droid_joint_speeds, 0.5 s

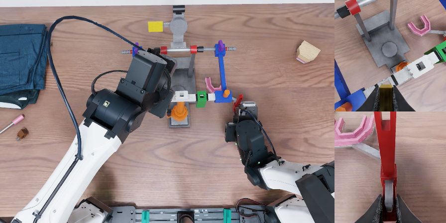R joints 26 86 11 40 21 13, 309 -170 40, 84 1 -54, 2 -100 1, 12. L joints -32 78 77 -53 -2 -2, 306 74 253, 53 -27 -80, -46 -89 0, 11. Camera 22 55 891, 33 0 -94, -1 -100 0

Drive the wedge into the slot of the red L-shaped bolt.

[0.52, 0.06, 0.10, -0.29, 0.42, 0.40, 1.00, -0.20, 0.15, 0.05, 0.10, -0.10, -0.11, 1.00]
